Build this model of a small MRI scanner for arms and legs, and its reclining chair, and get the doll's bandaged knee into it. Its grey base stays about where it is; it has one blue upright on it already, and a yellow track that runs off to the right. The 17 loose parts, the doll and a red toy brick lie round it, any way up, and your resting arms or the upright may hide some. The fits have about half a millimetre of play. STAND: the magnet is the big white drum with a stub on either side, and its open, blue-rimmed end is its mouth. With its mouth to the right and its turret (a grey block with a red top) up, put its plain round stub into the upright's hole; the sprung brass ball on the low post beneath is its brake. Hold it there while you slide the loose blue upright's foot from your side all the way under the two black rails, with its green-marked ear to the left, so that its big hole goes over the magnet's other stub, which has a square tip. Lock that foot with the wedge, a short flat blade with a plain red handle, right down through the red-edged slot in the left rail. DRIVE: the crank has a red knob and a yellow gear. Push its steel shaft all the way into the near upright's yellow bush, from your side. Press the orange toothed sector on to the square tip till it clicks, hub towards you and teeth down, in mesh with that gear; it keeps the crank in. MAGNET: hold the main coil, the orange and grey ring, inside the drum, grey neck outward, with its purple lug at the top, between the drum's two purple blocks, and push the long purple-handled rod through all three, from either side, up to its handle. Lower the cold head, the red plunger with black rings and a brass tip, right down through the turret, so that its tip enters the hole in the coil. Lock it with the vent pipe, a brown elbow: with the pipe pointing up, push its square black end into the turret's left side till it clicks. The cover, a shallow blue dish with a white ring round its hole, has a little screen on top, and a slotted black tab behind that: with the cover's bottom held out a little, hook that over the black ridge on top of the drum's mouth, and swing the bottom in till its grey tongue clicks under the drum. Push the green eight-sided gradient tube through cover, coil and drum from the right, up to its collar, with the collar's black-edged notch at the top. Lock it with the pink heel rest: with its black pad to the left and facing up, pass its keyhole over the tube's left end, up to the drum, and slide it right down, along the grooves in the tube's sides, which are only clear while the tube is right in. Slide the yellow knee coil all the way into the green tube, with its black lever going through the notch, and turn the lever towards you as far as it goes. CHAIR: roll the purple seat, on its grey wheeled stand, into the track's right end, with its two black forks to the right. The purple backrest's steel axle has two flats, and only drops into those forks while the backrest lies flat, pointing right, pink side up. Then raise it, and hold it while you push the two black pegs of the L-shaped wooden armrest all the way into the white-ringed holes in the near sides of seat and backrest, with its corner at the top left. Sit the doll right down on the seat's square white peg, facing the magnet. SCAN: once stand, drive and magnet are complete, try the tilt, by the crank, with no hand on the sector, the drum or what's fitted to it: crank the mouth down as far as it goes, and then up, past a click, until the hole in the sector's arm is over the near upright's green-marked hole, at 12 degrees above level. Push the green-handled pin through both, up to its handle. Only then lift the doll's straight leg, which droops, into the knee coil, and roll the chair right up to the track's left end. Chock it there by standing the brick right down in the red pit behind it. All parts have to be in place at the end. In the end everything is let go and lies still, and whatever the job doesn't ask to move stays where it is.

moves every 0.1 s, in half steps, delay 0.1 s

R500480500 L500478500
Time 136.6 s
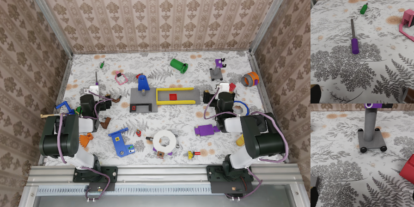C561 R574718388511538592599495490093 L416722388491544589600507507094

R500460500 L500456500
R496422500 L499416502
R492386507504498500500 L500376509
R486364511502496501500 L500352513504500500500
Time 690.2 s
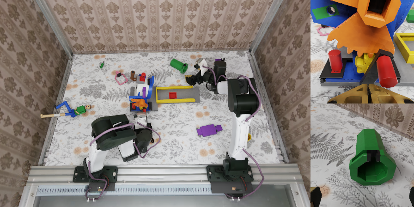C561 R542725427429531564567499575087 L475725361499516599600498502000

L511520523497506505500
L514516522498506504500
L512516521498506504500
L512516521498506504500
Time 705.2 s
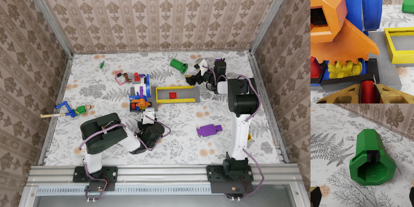C561 R542725427429531564567499575087 L484724364497527596600502502014

L499494502
L501494503
L501494503
L501496503
L499496502
L499496502
L501496503
L501496503
L499496502
hold
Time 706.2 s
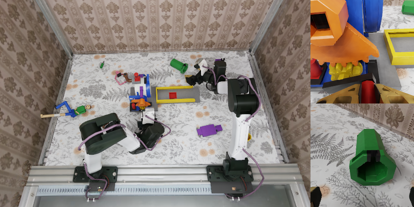C561 R542725427429531564567499575087 L484723364497526596600501502014

hold
hold
hold
hold
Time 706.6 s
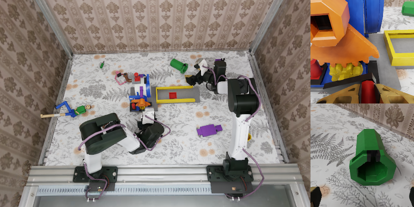C561 R542725427429531564567499575087 L484723364498526597600500502014

L499496502
L496492503
L496494503
hold
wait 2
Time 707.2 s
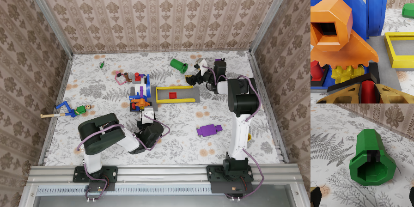C561 R542725427429531564567499575087 L483722364497526597600500503014

hold
L502500501500502500529
L502502501500502500529
L498504499498500504516
L493510497497498507500
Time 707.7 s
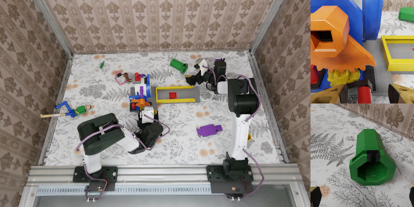C561 R542725427429531564567499575087 L484721364500525597600496501042

L492512498497498507500
L492512498497498507500
L494508484497498507500
L496504471497498505500
